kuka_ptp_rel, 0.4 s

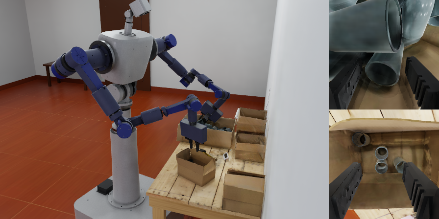R joints -49 102 52 -75 14 100 -34, 450 12 163, 3 13 -99, 97 -23 0, 36. L joints 53 48 -42 -82 -64 111 52, 234 568 85, -62 5 -78, -78 -17 60, 39. Base. Head 17 63. Camera 1067 -1256 893, -50 79 -34, 84 54 0

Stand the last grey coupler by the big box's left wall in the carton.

R: GRIP(35.2)
L: GRIP(25.8)
